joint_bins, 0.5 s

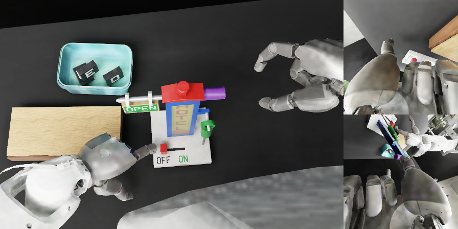R joints 96 -77 -15 124 -73 -8 -18, 401 -139 286, 8 61 -79, -99 12 0, 47, tips -51 -68 199, -49 -127 200, -24 -79 96, -4 -83 91, 16 -88 80. L joints 50 -52 9 91 -128 -4 11, 341 111 38, -8 -26 -96, 82 -57 9, 93, tips -58 44 199, -59 153 198, -25 76 99, -5 79 94, 14 82 84. Camera 191 54 871, 31 -5 -95, -17 -99 0

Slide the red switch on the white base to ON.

128 128 128 128 128 128 128 135 128 128 128 128 128 128 128 128 128 128 128 128 128 128 128 127 139 126 126 125 131 120 253 128 128 128 128 128 128 128 128 128 128 128 128 128 128 128
